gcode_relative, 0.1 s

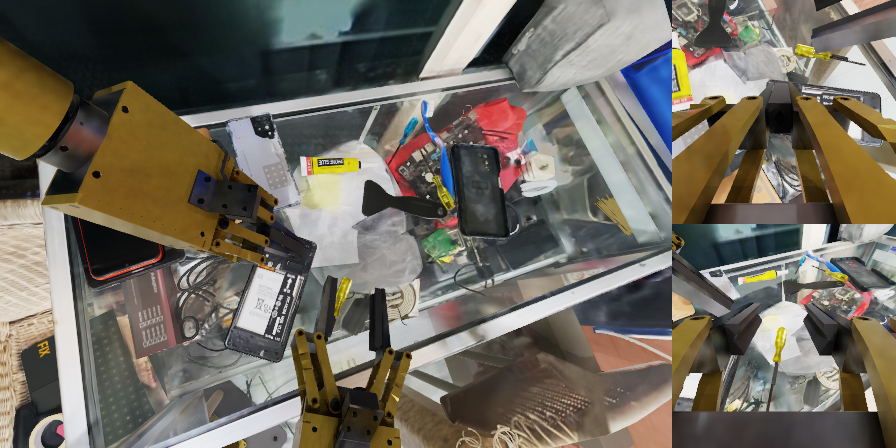R 581 106 58, 78 42 -47, 47 -88 -1, 46. L 576 201 45, 29 -50 -81, -86 -51 1, 0. Camera 510 159 414, 32 5 -94, 63 -76 18

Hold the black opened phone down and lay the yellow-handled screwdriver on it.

T1 G91 G1 X1.5 Y0.3 Z-2.8 A0.0 B0.0 C0.0 S47.4
T2 G91 G1 X-0.2 Y0.2 Z-1.3
